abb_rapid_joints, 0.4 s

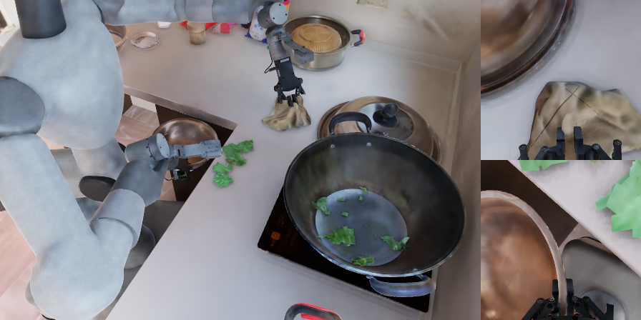R joints 58 42 -104 -127 117 3 -47, 231 45 -45, 20 52 -83, 34 -83 -44, 5. L joints -47 52 44 -80 -19 42 -60, 523 259 49, 33 -46 -82, -82 -58 0, 10. Camera 444 -628 800, -6 65 -76, 100 10 1
T_ROB_R: MoveAbsJ [57.5,41.9,-104.2,-126.6,117.1,3.4,-47.0], vmax, fine, tool0;
T_ROB_R: g_MoveTo 5.0;
T_ROB_L: MoveAbsJ [-47.5,52.1,44.3,-79.9,-19.2,42.0,-59.6], vmax, fine, tool0;
T_ROB_L: g_MoveTo 9.7;

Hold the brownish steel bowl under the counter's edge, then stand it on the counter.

T_ROB_R: MoveAbsJ [60.2,41.3,-115.7,-125.2,111.5,-6.7,-42.8], vmax, fine, tool0;
T_ROB_R: g_MoveTo 0.0;
T_ROB_L: g_MoveTo 0.0;
